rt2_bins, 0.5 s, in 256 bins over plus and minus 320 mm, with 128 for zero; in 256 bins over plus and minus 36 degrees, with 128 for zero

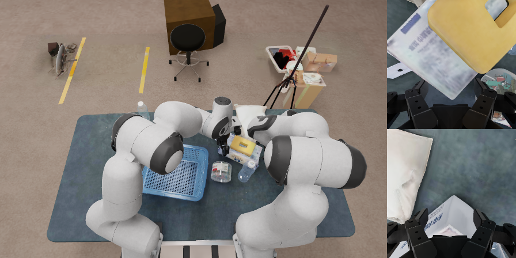R 404 -320 66, 0 17 -99, -95 -31 -5, 70. L 413 -120 65, -21 -7 -98, -93 -31 22, 70. Camera -107 14 1174, 50 1 -87, 1 -100 0

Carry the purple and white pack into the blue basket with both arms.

0 128 128 128 128 128 129 162 128 128 128 128 128 128 162
